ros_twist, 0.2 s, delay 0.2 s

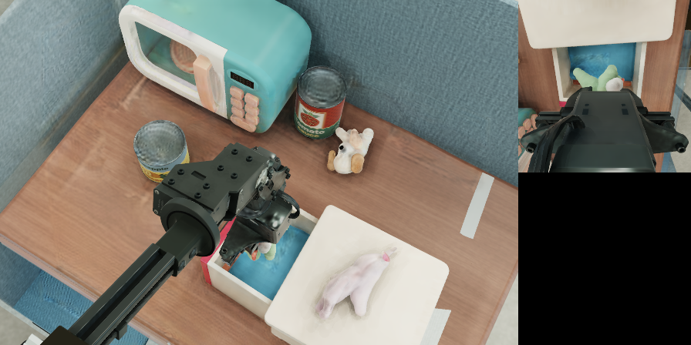R 282 13 136, 6 -2 -100, -100 -1 -6, 28. Camera 88 -125 765, 36 25 -90, 57 -82 0

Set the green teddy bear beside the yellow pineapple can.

twist: {linear: {x: -0.006, y: 0.018, z: 0.046}, angular: {x: -0.03, y: 0.03, z: 0.35}}
gripper: {position: 0.021}
